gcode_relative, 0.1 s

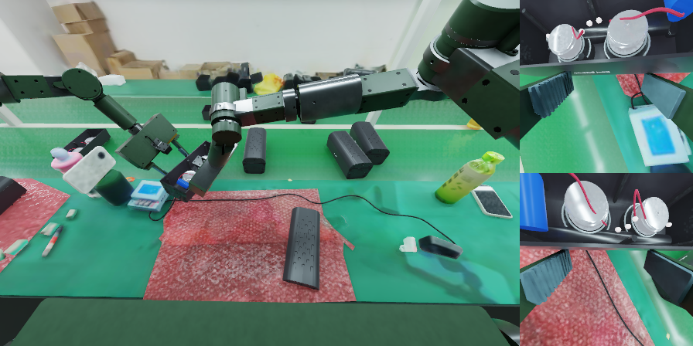R 515 165 121, 40 37 -84, 87 -43 23, 86. L 563 275 128, 2 -46 -89, -89 39 -22, 86. Base. Head 0 46. Camera 139 -1 527, 70 1 -71, 2 -100 -1

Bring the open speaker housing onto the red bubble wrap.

T1 G91 G1 X-20.4 Y-7.1 Z-3.2 A-1.6 B0.8 C0.8 S86.0
T2 G91 G1 X-22.5 Y-6.2 Z-4.5 A-1.5 B0.6 C0.9 S86.0
